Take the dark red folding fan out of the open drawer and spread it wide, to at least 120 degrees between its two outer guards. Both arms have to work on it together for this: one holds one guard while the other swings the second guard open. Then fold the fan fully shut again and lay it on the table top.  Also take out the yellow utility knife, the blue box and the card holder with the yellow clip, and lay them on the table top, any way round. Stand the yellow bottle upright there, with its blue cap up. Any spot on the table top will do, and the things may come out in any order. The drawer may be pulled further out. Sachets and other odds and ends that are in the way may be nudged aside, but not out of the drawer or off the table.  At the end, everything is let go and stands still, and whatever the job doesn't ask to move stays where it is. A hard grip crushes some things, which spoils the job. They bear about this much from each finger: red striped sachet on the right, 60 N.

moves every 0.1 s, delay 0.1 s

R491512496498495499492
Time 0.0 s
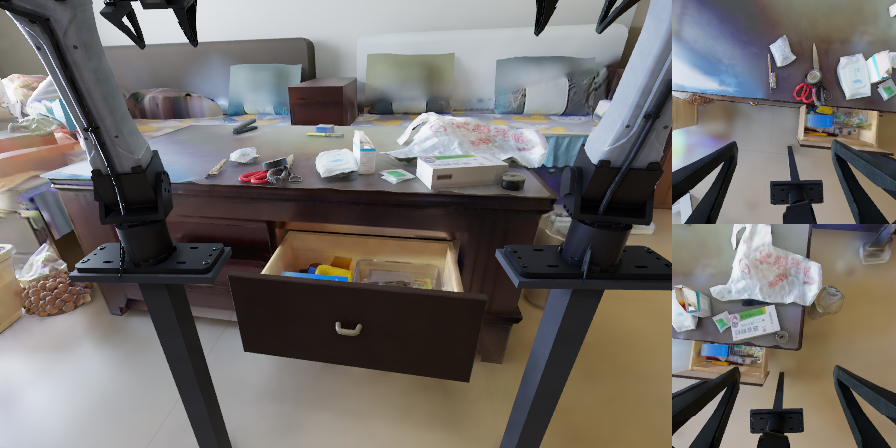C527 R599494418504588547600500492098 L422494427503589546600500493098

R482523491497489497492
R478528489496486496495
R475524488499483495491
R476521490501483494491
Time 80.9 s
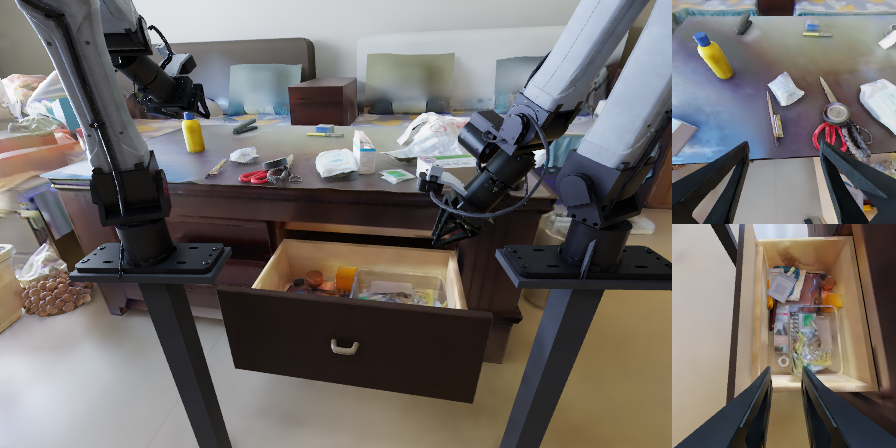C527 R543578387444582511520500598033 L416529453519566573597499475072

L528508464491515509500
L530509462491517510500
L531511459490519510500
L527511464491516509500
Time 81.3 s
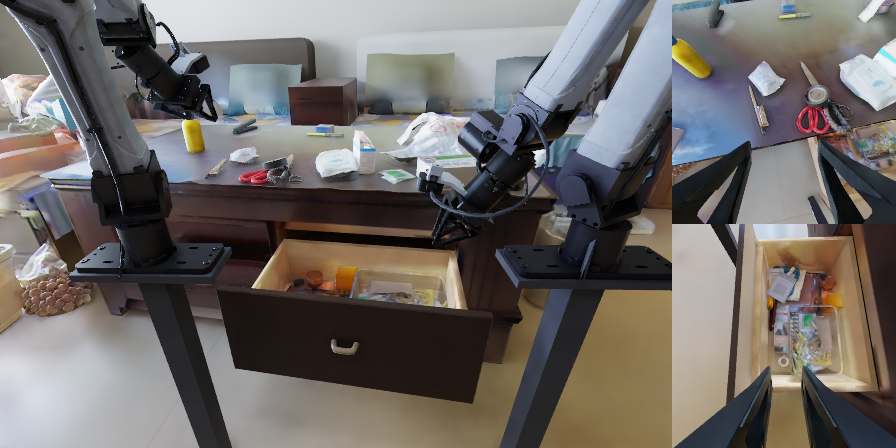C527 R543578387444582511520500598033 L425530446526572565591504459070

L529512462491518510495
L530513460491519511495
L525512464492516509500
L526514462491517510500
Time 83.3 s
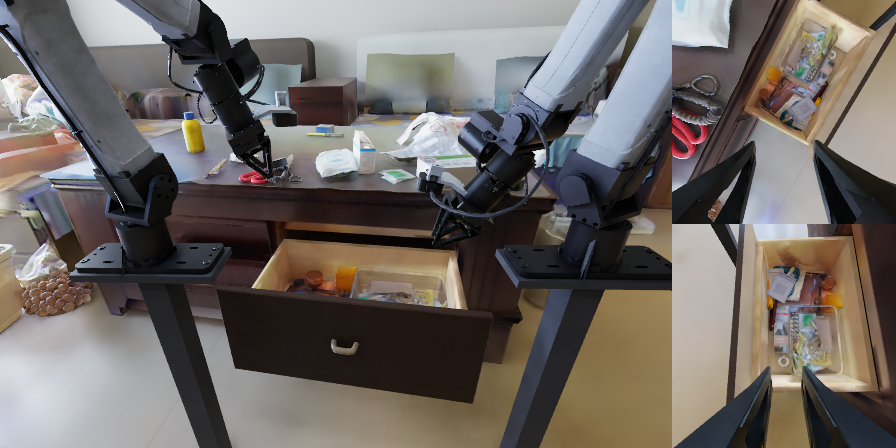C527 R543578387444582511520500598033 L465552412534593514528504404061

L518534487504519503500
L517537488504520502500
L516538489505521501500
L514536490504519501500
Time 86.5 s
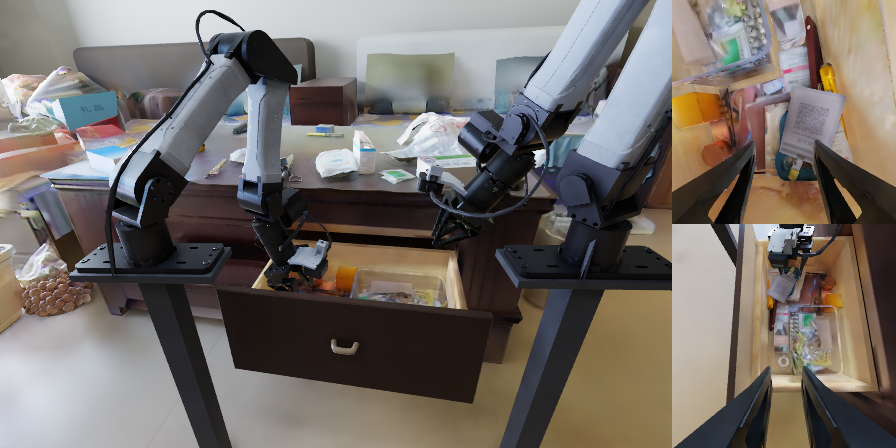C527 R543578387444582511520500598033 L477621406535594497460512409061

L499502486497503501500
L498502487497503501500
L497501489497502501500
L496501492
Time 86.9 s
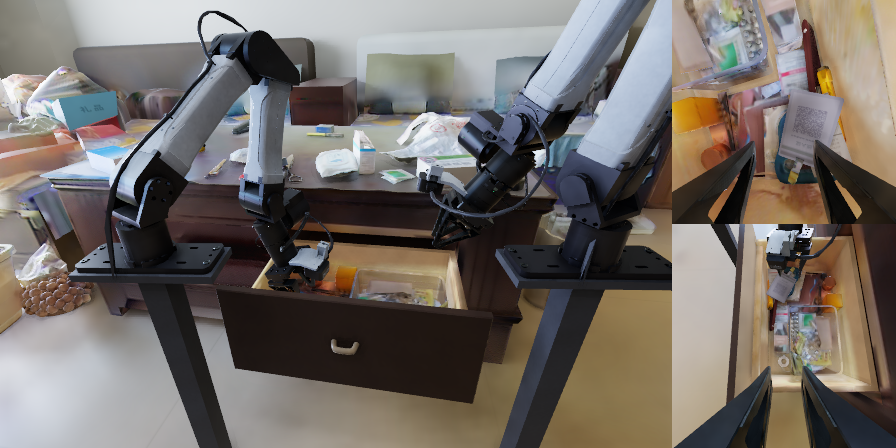C527 R543578387444582511520500598033 L478622404535594495458511410061

L497500495
L498500496
L498500497
L499500498
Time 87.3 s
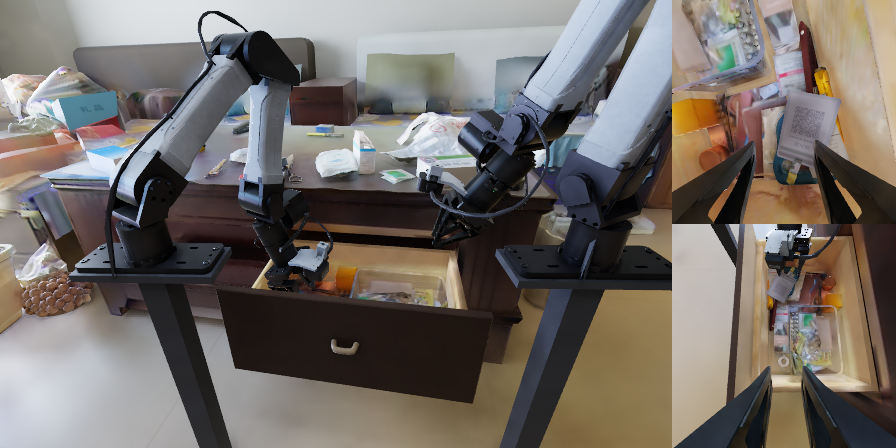C527 R543578387444582511520500598033 L478622404535594495457511410061

hold
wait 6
L492504500498503507511
L486507502498507514511
L481511503497510520519
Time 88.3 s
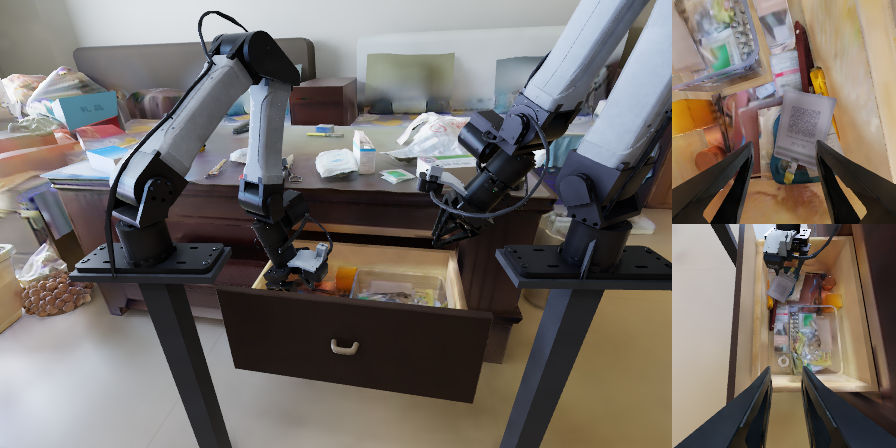C527 R543578387444582511520500598033 L477622402531595491455506411071

L478513507498511524513
L474516504498512527520
L468518498496512529513
L467521495496511527508
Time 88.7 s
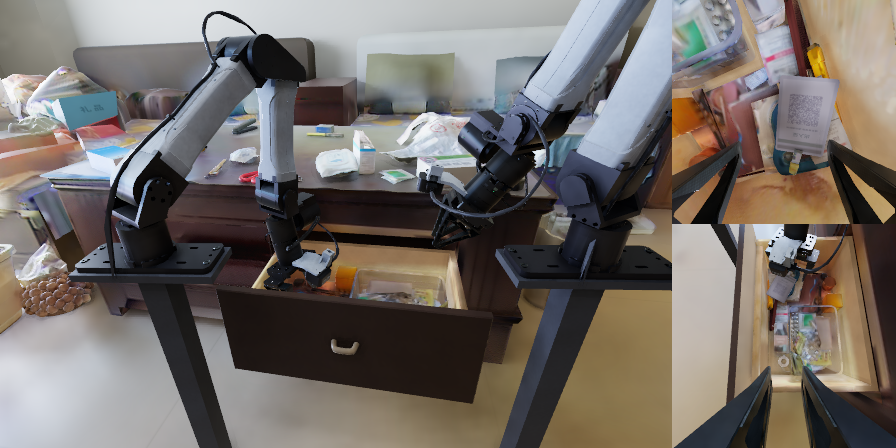C527 R543578387444582511520500598033 L475626405512598487445496417096

L469521495497508522500
L473517496498506517500
L479514497500504512500
L485512500501503509500
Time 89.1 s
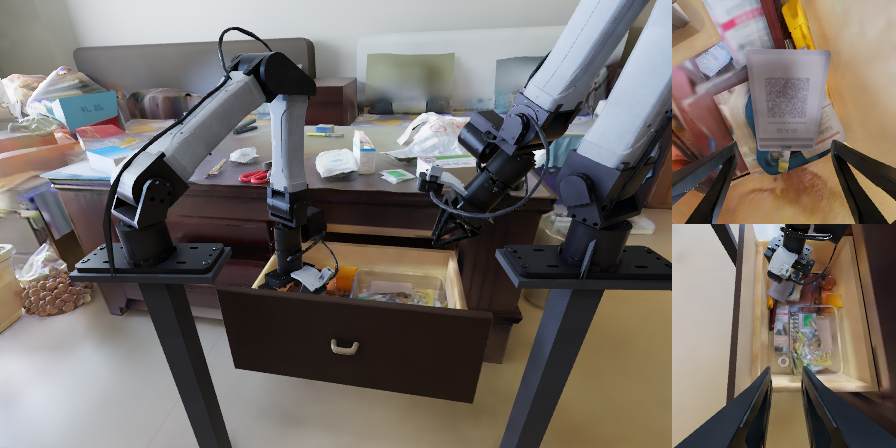C527 R543578387444582511520500598033 L469632403497598483441484421097

L490509503502502507500
L492509504502501505500
L493509504502501504500
L493508504502501504500
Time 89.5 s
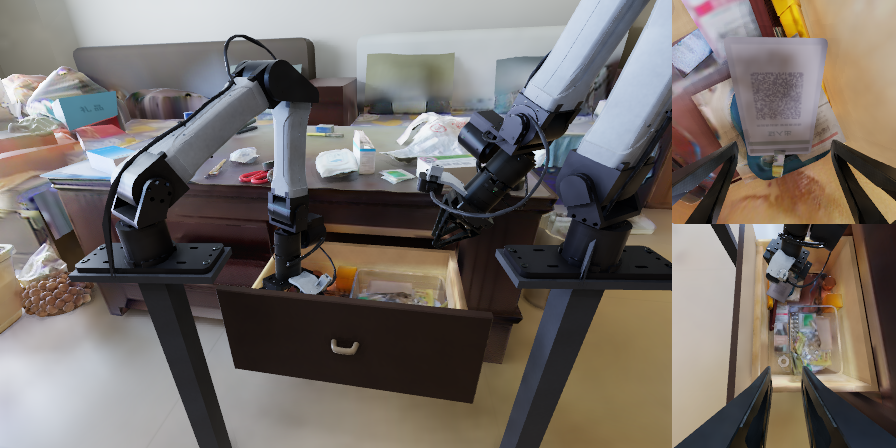C527 R543578387444582511520500598033 L468634402494598482441482422097

L494509505503501504500
L496509507503501503500
L497509508504501503500
L497508508504501503500
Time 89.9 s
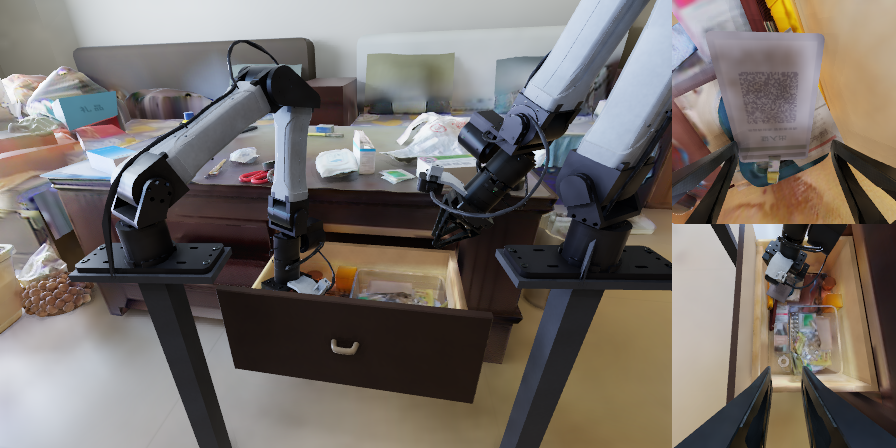C527 R543578387444582511520500598033 L467636401493598480441480422097

L497506508504501502500
L497506508504501502500
L497506508504501502500
L497505508504501502500
L497505508504501502500
L497505508504501502500
L498505507503500502500
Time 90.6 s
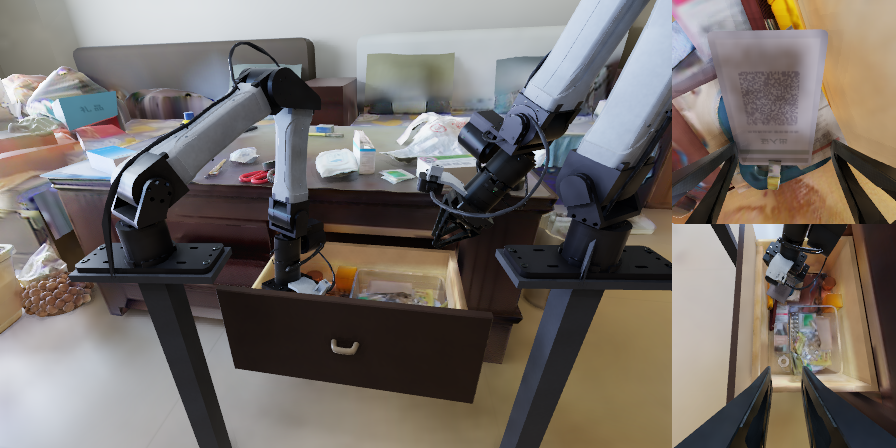C527 R543578387444582511520500598033 L467637401493598481440481422097

L498504506503500502500
L498504506503500502500
L498503505
L498503505
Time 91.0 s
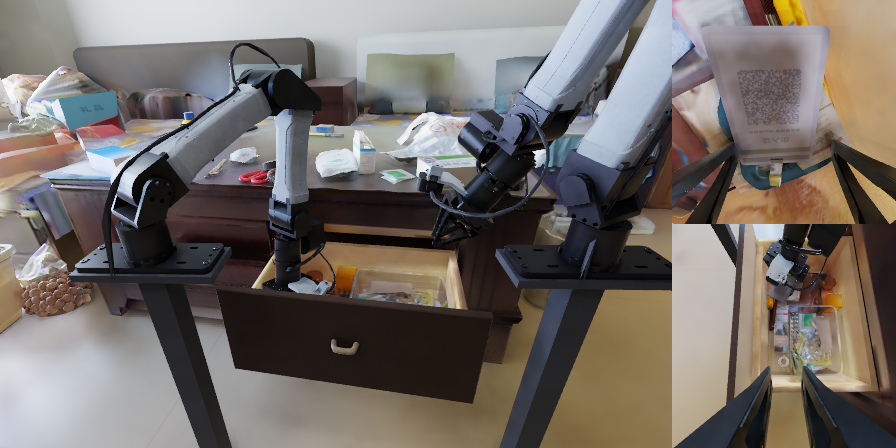C527 R543578387444582511520500598033 L467637402493598481440481422097

L498503505
L498502504
L498502504
L498502504
L498502504
L498502504
L498502504
L498503504
L499501505
L500499506
L500499507
L501499508
L500500507504499500492
L500500505505499498492
L498501501504499498493
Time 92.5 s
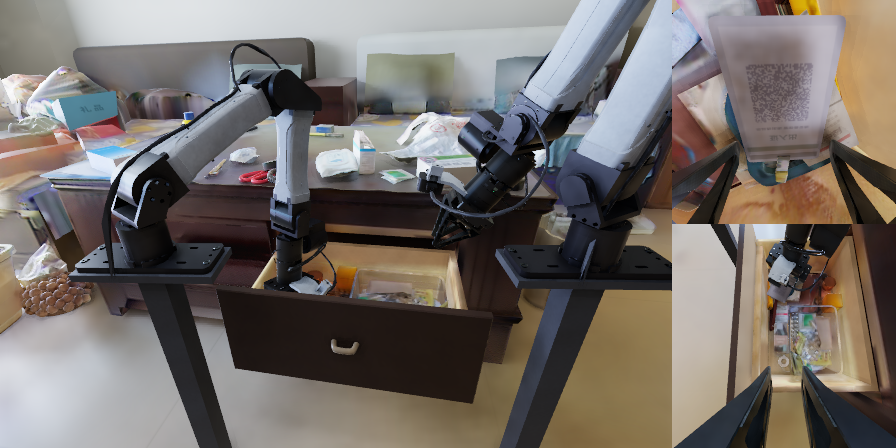C527 R543578387444582511520500598033 L468638404493599486439484422090

L498501499503499499500
L498501499
L498502500
L498502499
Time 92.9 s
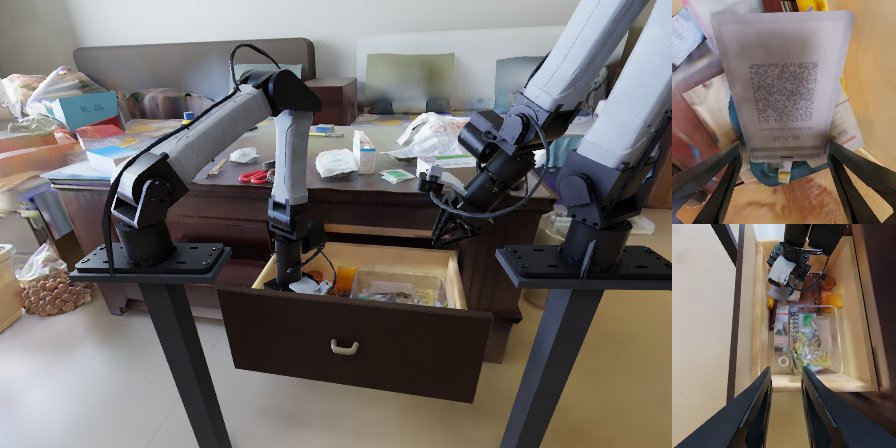C527 R543578387444582511520500598033 L467638404494599487439486422088

L498502499
L498502499
L499502499
L498502499
L499501499
L499501499
hold
L499501499
L499501499
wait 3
L499501499500499500492
L499501499500499500492
L498501498500499500484
L497501497499499501484
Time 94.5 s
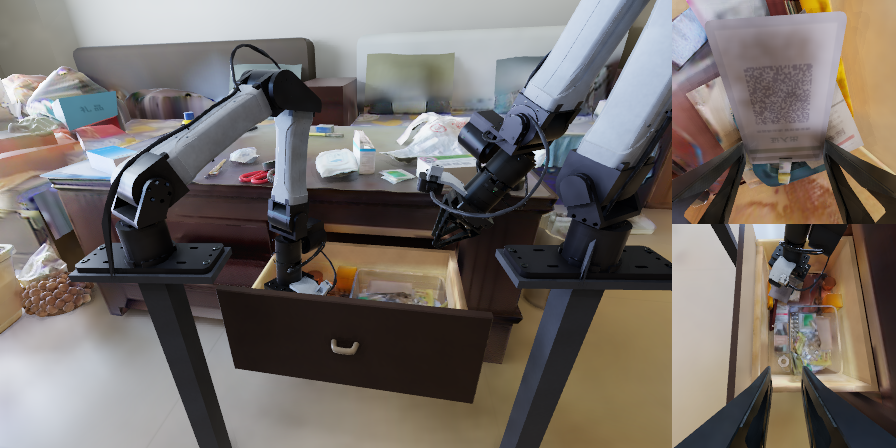C527 R543578387444582511520500598033 L468638405495599488439487422078

L497501497499499501484
L497501497499499501492
L497501497499499501492
L499492499499499501492
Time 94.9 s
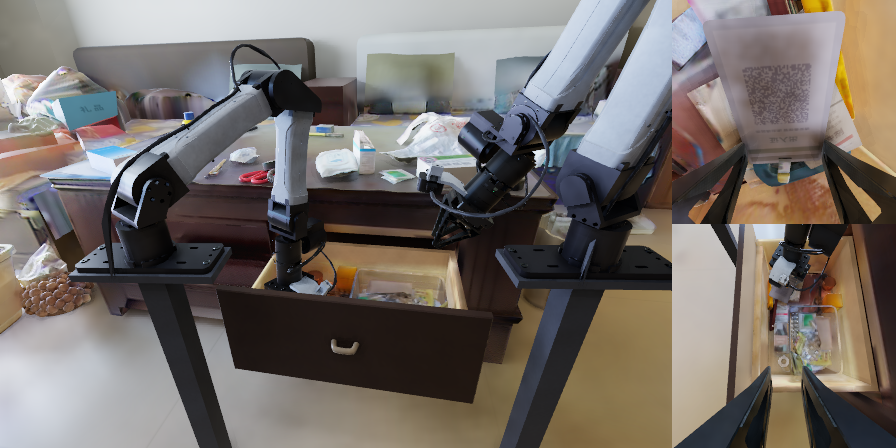C527 R543578387444582511520500598033 L468638405495599488439488422078

L502484501
L504476503
L507468504
L511461508
L518457514
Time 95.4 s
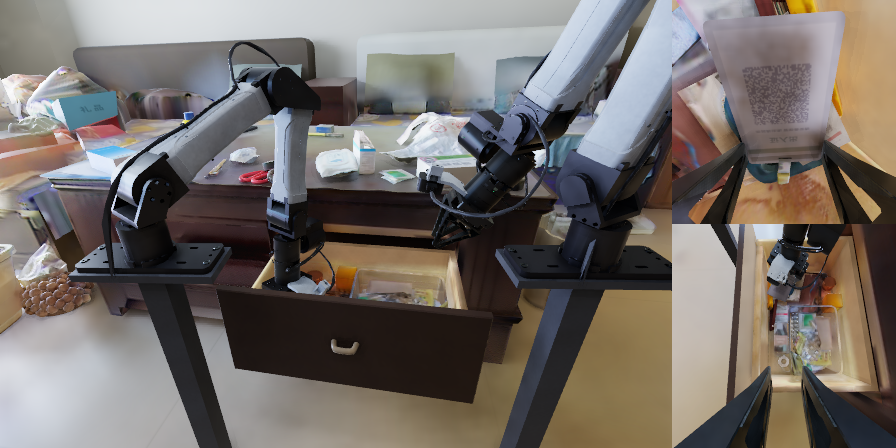C527 R543578387444582511520500598033 L467635403492599486440484422078

L516465513
L510474508
L506481504
L506483504
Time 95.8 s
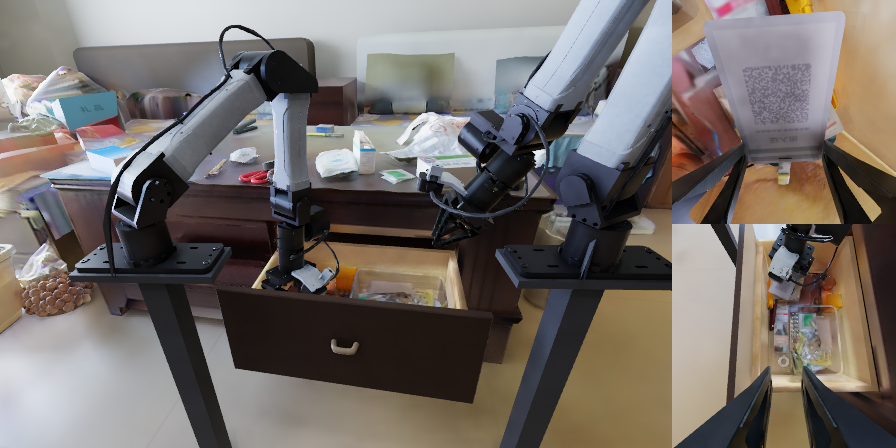C527 R543578387444582511520500598033 L469630405493599487440485422078

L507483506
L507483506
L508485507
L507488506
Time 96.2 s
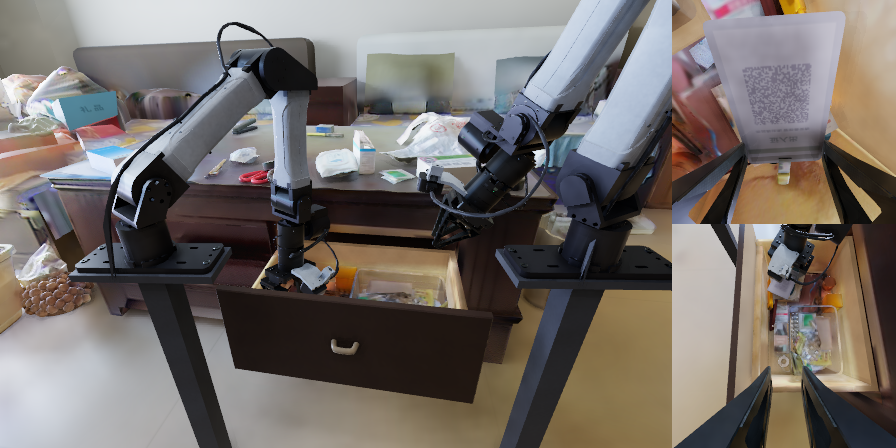C527 R543578387444582511520500598033 L470628406493599487440485421076

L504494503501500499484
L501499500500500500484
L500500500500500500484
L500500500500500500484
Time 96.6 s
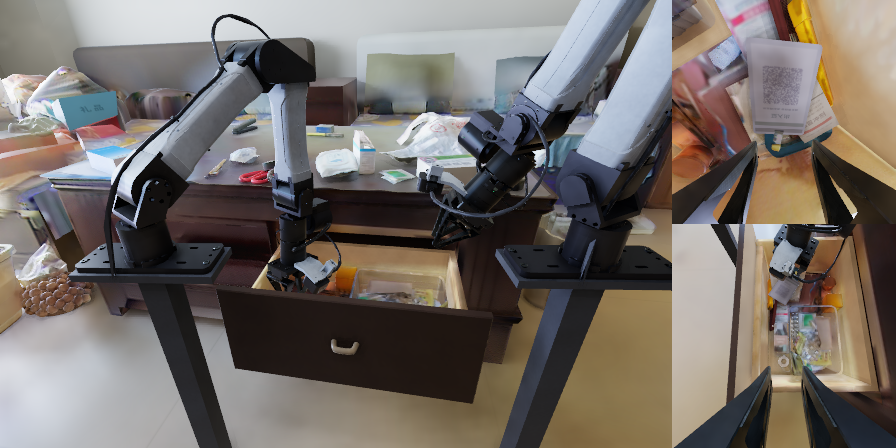C527 R543578387444582511520500598033 L470626406493599487440485421052

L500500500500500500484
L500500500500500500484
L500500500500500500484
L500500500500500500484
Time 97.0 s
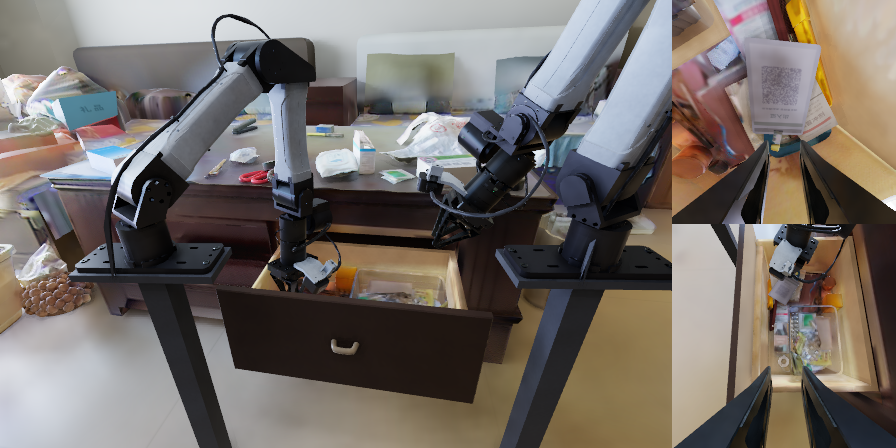C527 R543578387444582511520500598033 L470626406493599487440485421027

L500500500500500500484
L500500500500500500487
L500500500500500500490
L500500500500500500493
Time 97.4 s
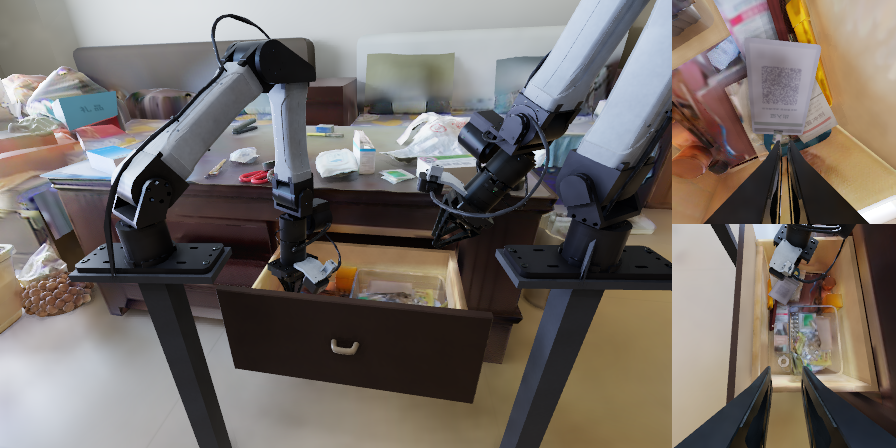C527 R543578387444582511520500598033 L470626406493599487440485421003

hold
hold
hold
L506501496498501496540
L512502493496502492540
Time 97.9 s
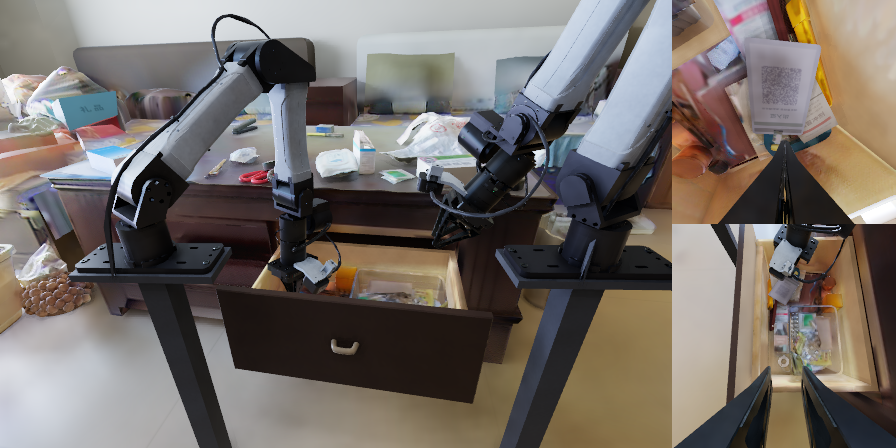C527 R543578387444582511520500598033 L470626406493599487440485421015

L517504490494503489540
L521506487492504486540
L523509486492505484540
L524512486491505482531
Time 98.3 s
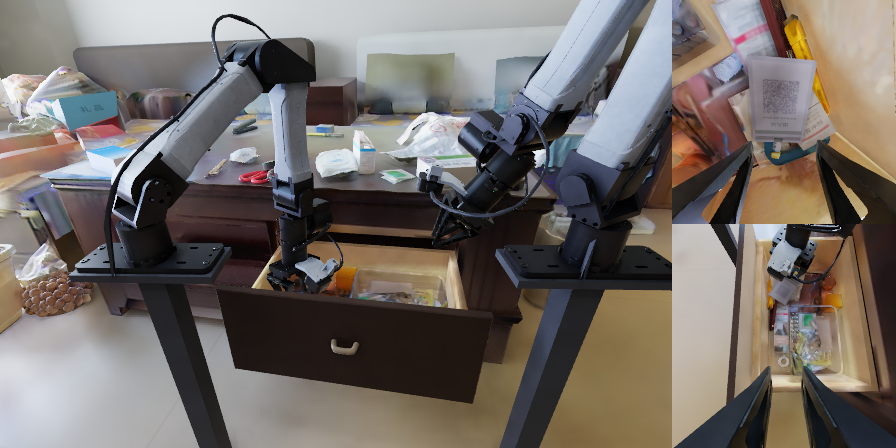C527 R543578387444582511520500598033 L474626404500598481438485423082

L521518488493505484515
L518524488494504486506
L512526491496503490500
L510525494497503492500
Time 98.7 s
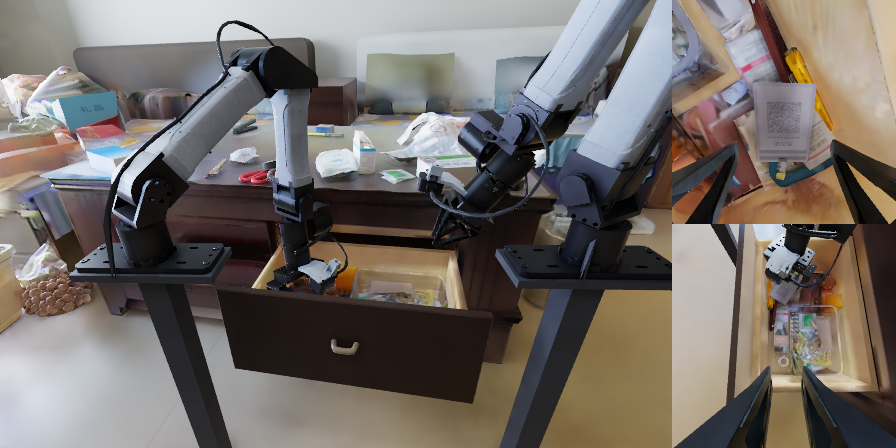C527 R543578387444582511520500598033 L478629401509597476436487425097

L509522497499503493500
L508520498499502494500
L505518496499502495500
L504517494499502495500
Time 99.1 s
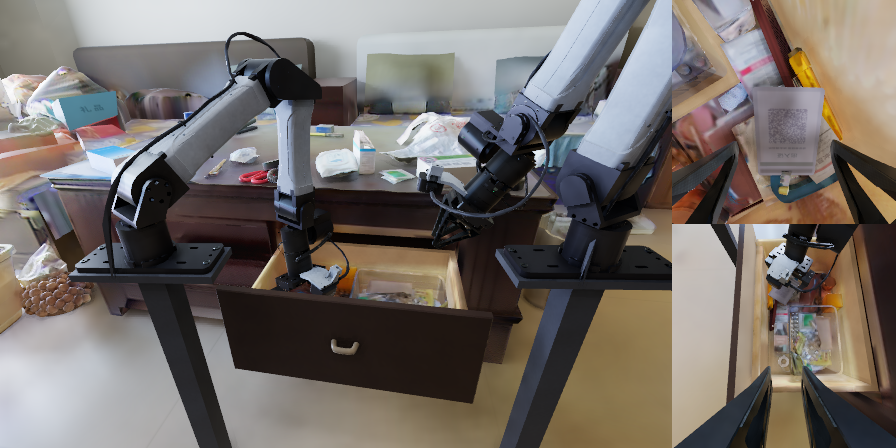C527 R543578387444582511520500598033 L479633401511596475435488425097

L503517494499502495500
L503517494499502495500
L503517493499502495500
L503517494499502495500
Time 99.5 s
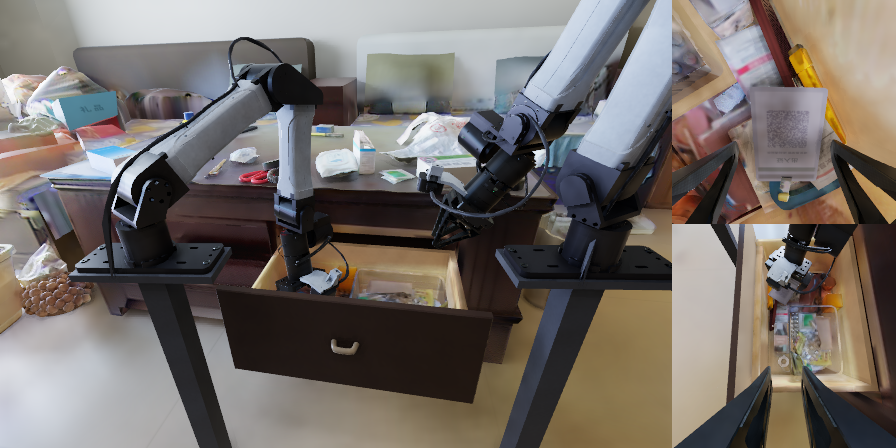C527 R543578387444582511520500598033 L478635401511596475435488425097

L504516494499502495500
L504516494499502496500
L504514495499502496500
L504512495499502496500
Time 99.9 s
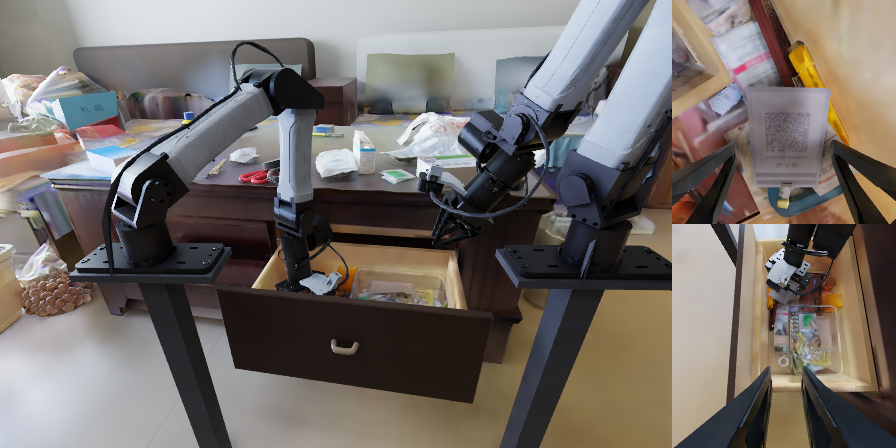C527 R543578387444582511520500598033 L479636401511596475435488425097

L503511495499502496500
L502511494499502496500
L502511494499502496500
L502509495499502496500
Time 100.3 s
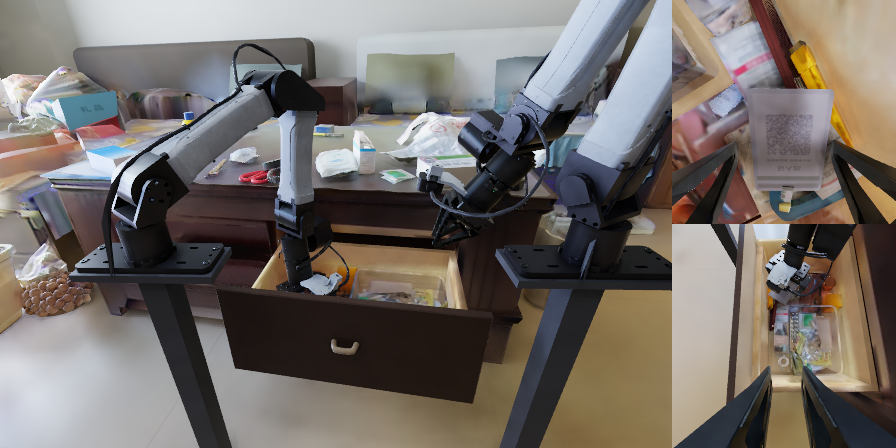C527 R543578387444582511520500598033 L479638400512596475434489425097

L502505497499501497500
L503504499
L502504499
L502503499
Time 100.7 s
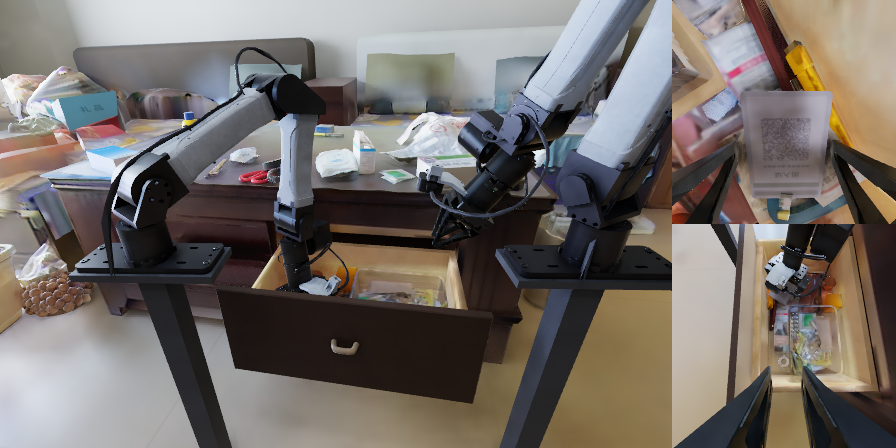C527 R543578387444582511520500598033 L479638399512596474433489426097

L502503499
L502503499
L502503499
L502503499
L502503499
L502503500
L502503500
L502503499500499498492
L502503500500499498492
L502503500500499498484
L502503501501499499484
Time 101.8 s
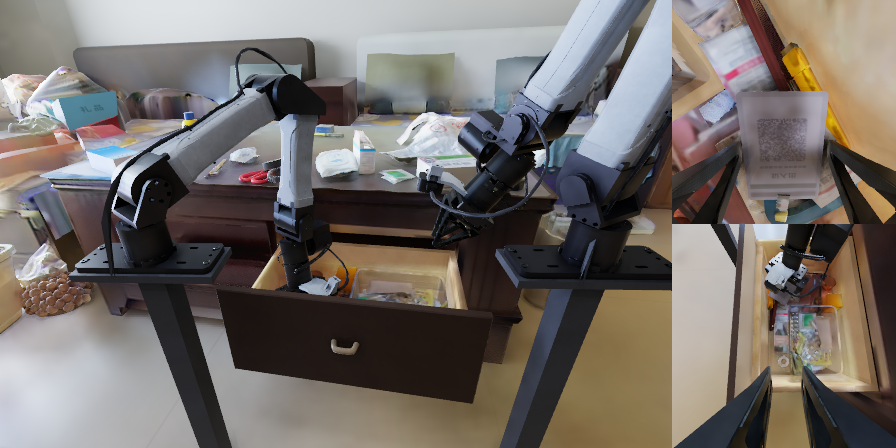C527 R543578387444582511520500598033 L478638398512595472433488427085

L502503502501499499484
L502503504502499499484
L501503504502499499484
L501503504502499499492
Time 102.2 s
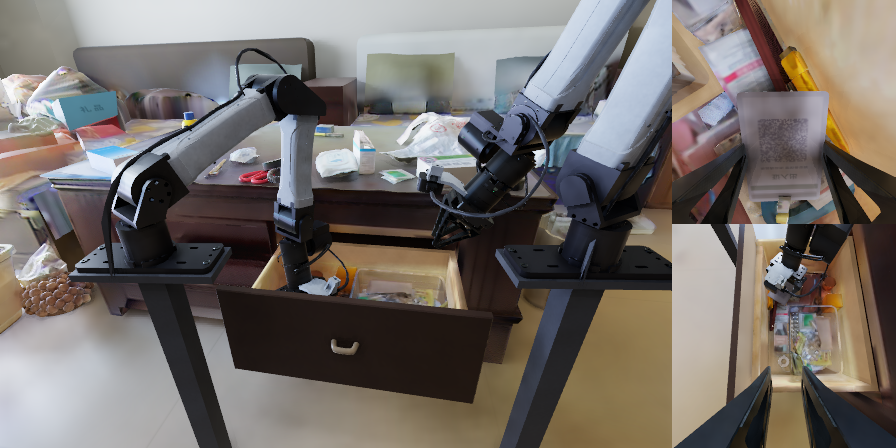C527 R543578387444582511520500598033 L479638398513595472433488427077

L501503504502500499492
L501503503502500499492
L501503504
L501503504
L501503504
L501503504
L501503504
L501503503
L501503504
L501503504
L501503504
L501503504
L501503504
L501503504
L502498505
L503493506
L505488507503498499490
L506483509504496499490
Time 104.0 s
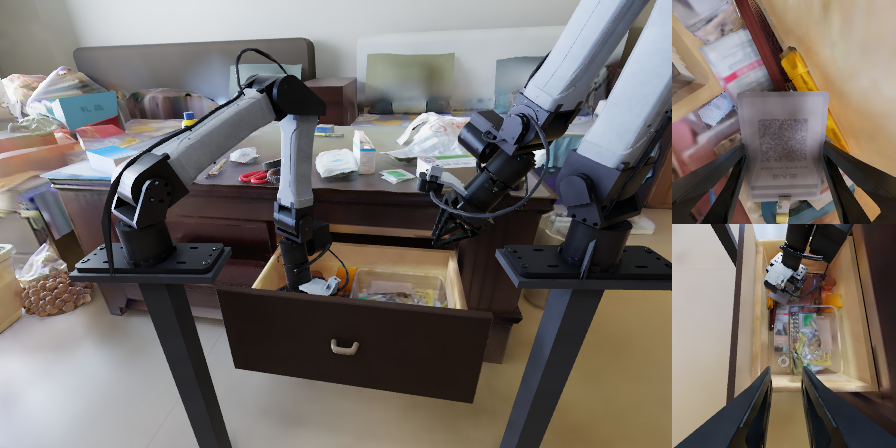C527 R543578387444582511520500598033 L479638398513595472433488427077

L510476513506493498490
L513469517508490498490
L515462519509488498490
L516460521510487498490
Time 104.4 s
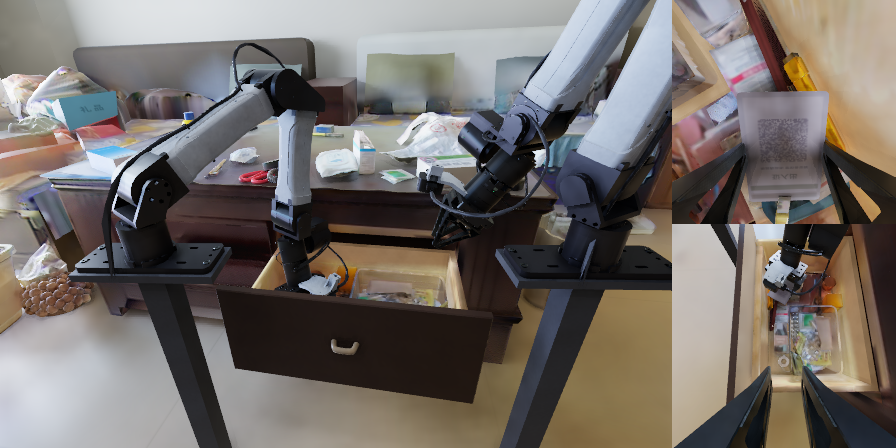C527 R543578387444582511520500598033 L480634399516596476437491423077

L513460520510486499490
L510461518509486500490
L507461517509485501490
L506461517510485501490
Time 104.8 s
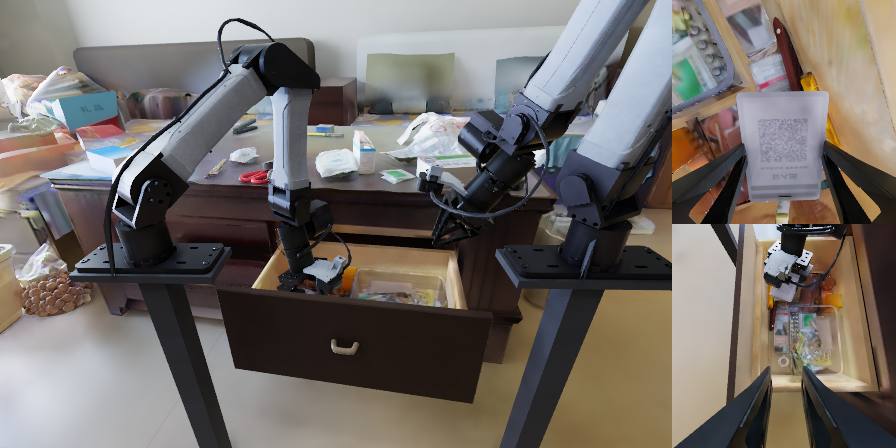C527 R543578387444582511520500598033 L483625400521596482445497417077

L505470517509488501490
L504479516508491501490
L501486514506494502490
L499488511505495502490
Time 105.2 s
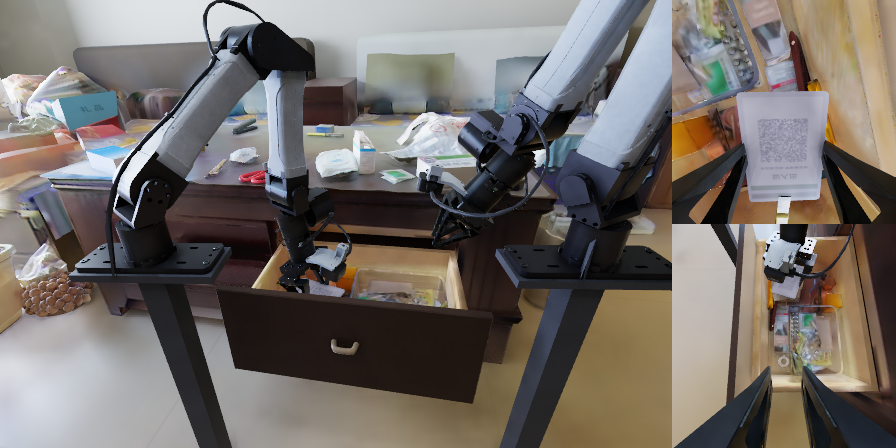C527 R543578387444582511520500598033 L484620402523597488451500413077

L499488510505496502490
L499488510505496502490
L501489510504497501490
L502492508503498501490
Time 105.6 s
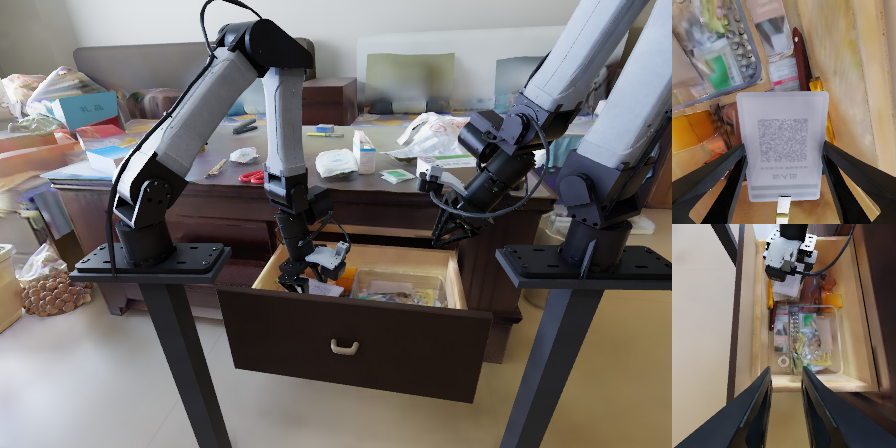C527 R543578387444582511520500598033 L485618404522597492453503412077

L499496503
L497500499
L498500498
L498500497
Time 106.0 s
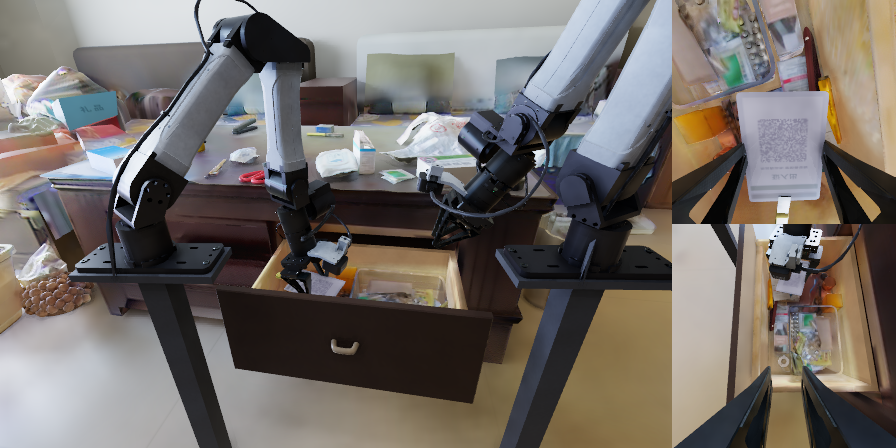C527 R543578387444582511520500598033 L485617405522597494454504411077

L499500497
hold
hold
hold
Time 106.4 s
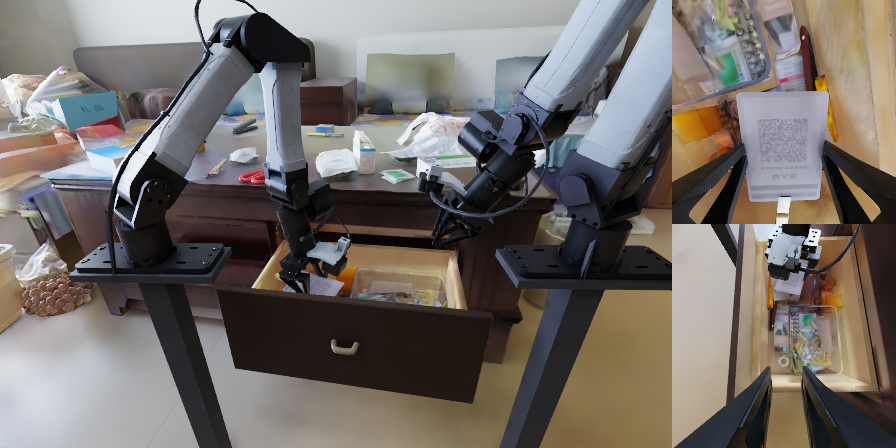C527 R543578387444582511520500598033 L484618404520598492454503411077

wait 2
L501500502
L499476500
L498453499
L495433498
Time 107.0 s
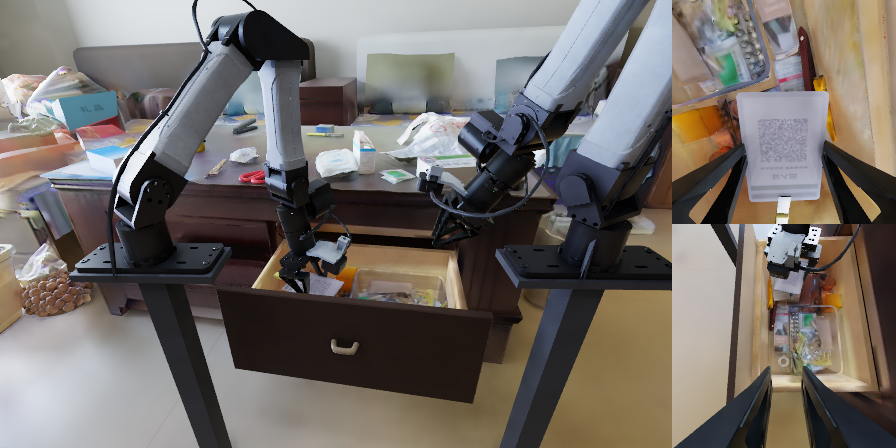C527 R543578387444582511520500598033 L485612405521597493454504411077

L490430496
L482435490496498502490
L476441485494495504490
L472443486493492504490
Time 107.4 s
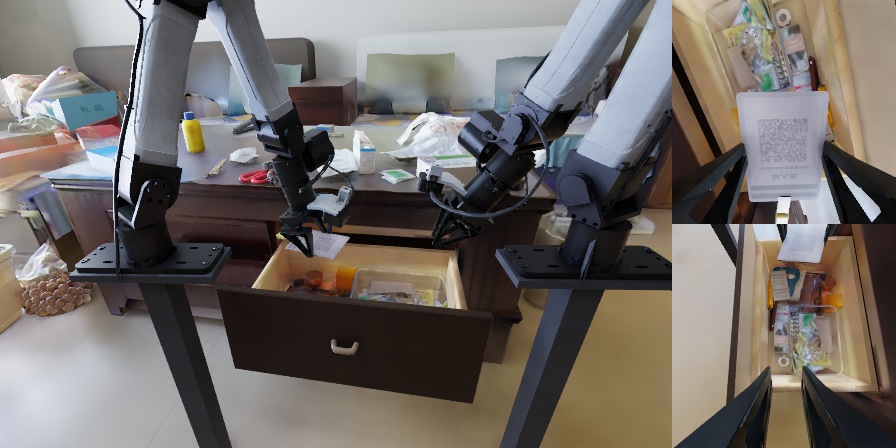C527 R543578387444582511520500598033 L487585407527596500455512412077

L472442491494489503490
L471442499494487503490
L474439507495487502490
L475442513496485500490
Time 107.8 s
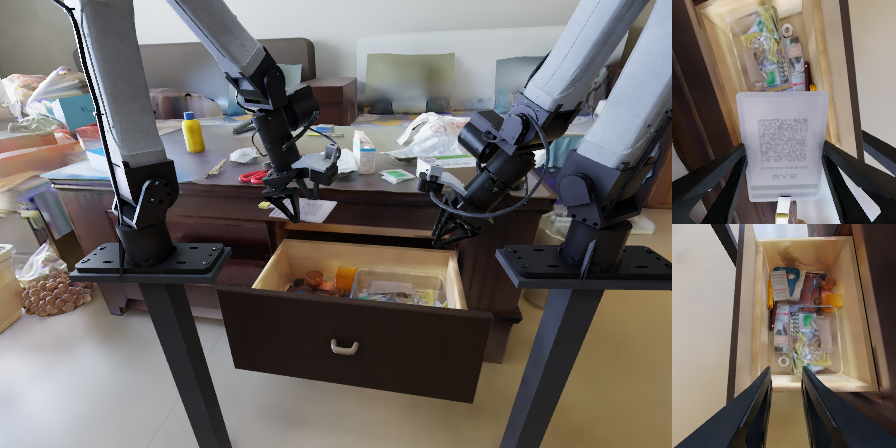C527 R543578387444582511520500598033 L481564408528596502464513407077

L474446514496483499490
L473454513495479498490
L474458514495477497490
L474463518496475495490
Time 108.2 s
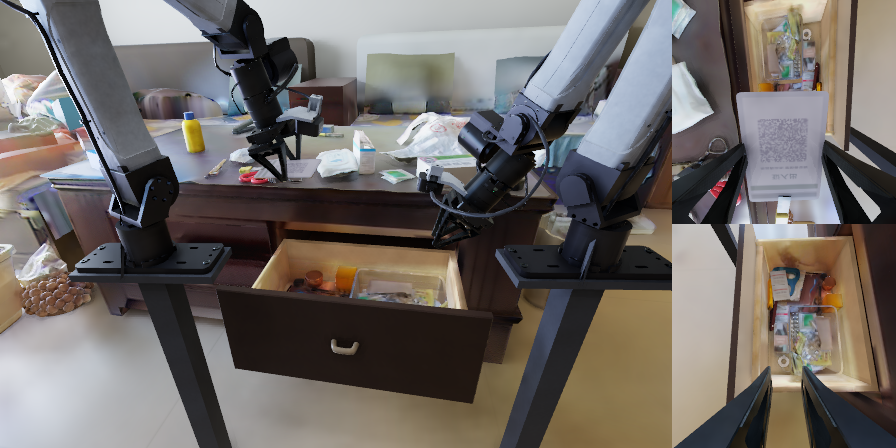C527 R543578387444582511520500598033 L473547415529595509483514402077

L472465521497474494490
L471471524498474493490
L471475526499476492490
L479482520499482493490
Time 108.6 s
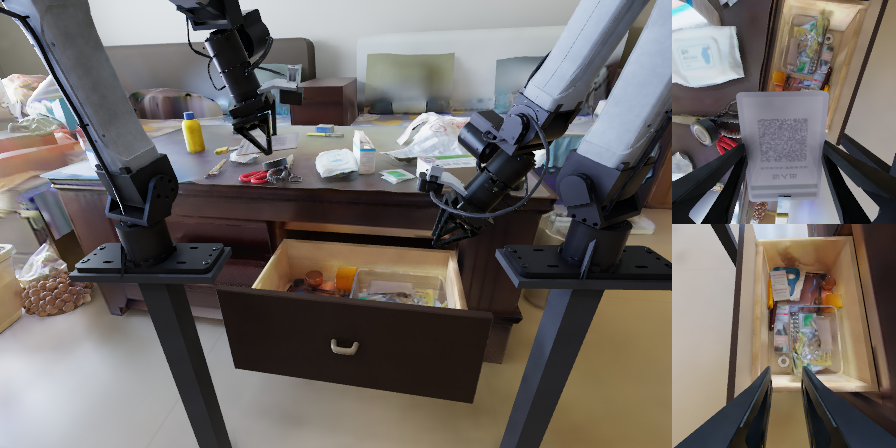C527 R543578387444582511520500598033 L463538422529594516510514402077

L479485522500483492490
L477485525501482492490
L479487524502484492490
L477488527502483492490
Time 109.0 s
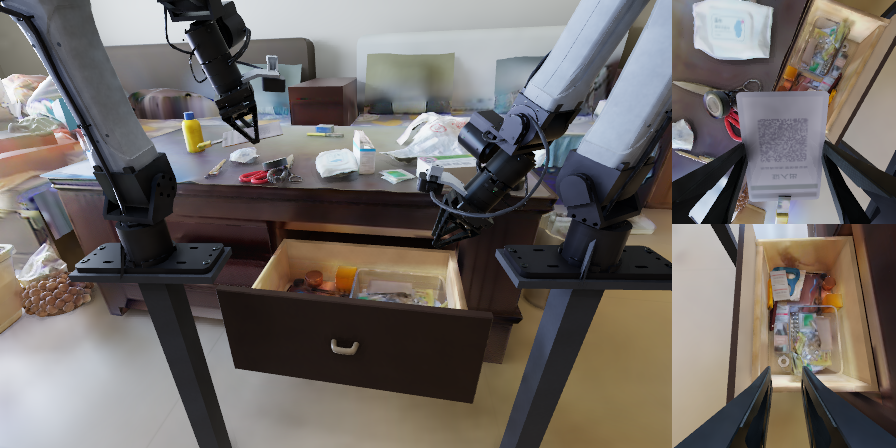C527 R543578387444582511520500598033 L454534427529593522530513405077

L475490529502482492490
L478491528503484493490
L476494531503483493490
L474498532502482492490
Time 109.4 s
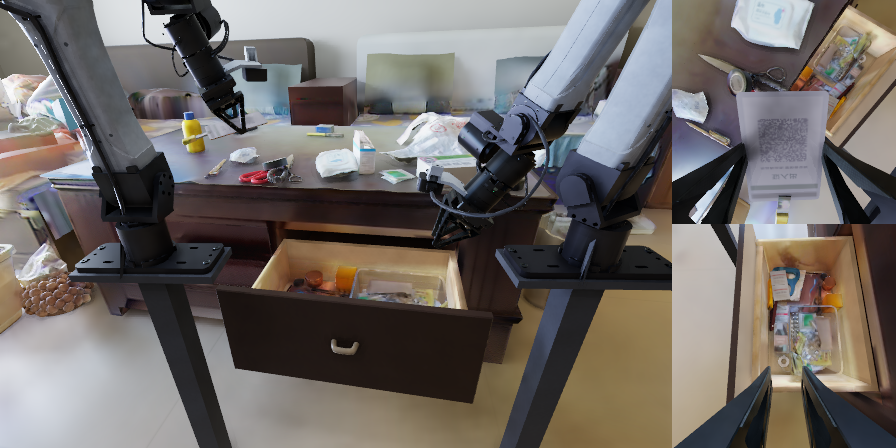C527 R543578387444582511520500598033 L446531432528592528545513412077

L476499532502484493490
L473499536504483493490
L472499540505482492490
L475498539506484493490
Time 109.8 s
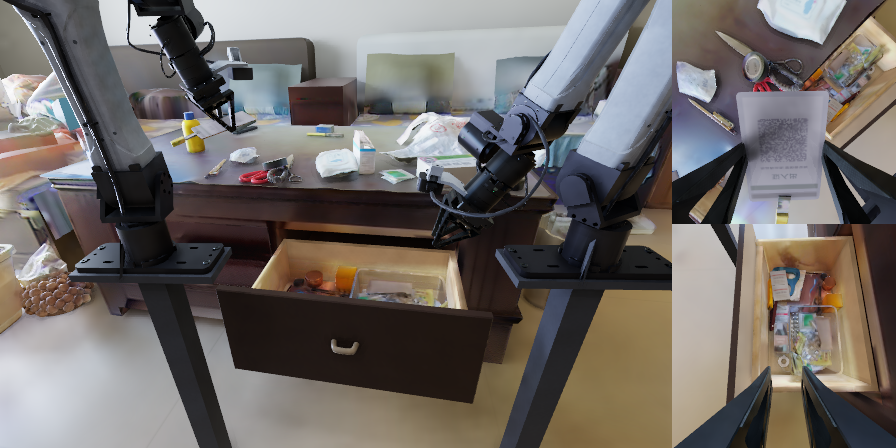C527 R543578387444582511520500598033 L437532436526591531561509421077

L472498542507482493490
L470499544507481493490
L472499541507483494490
L469500543508482494490
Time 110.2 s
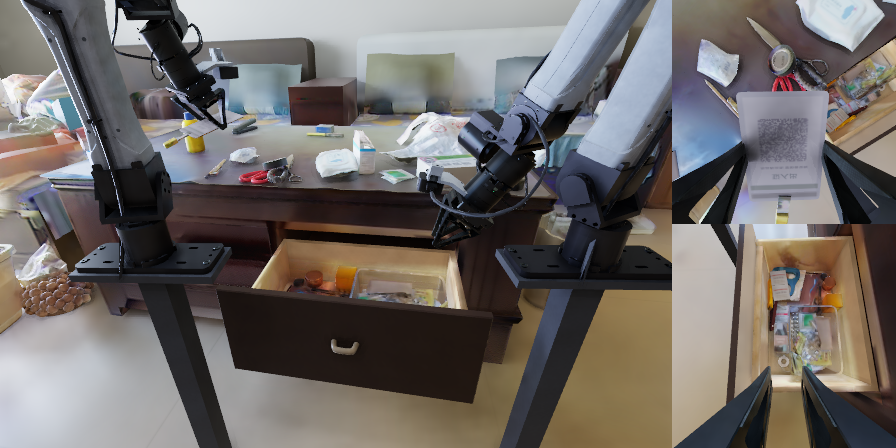C527 R543578387444582511520500598033 L428532443523590536575507435077

L467500544508481494490
L470499542508483494490
L466500545508482494490
L464501545508481494490
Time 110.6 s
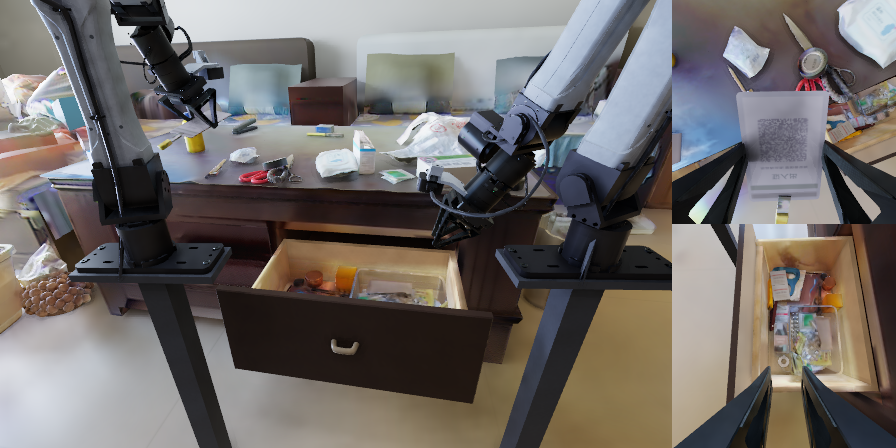C527 R543578387444582511520500598033 L421533449520589541586505448077

L468501542508483495490
L466503543508481495490
L463504545508480495490
L465503542508482497490
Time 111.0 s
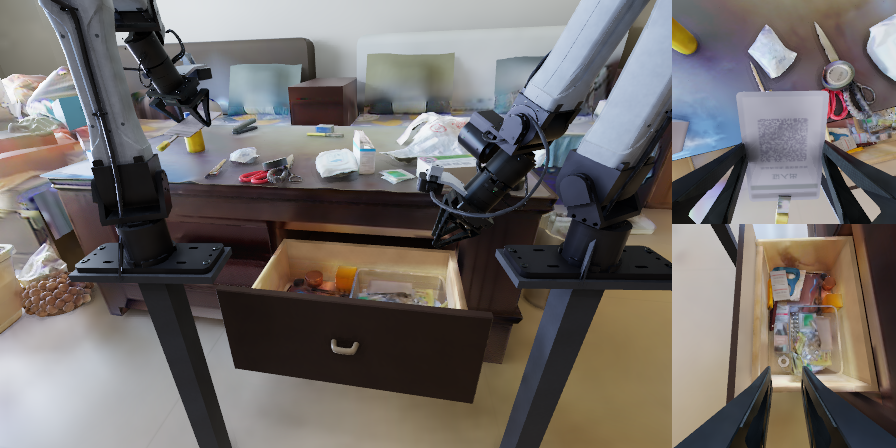C527 R543578387444582511520500598033 L413534457517587546593501464077

L461506544508480497490
L459507544508479497490
L461506542508481499490
L458509543505484500490
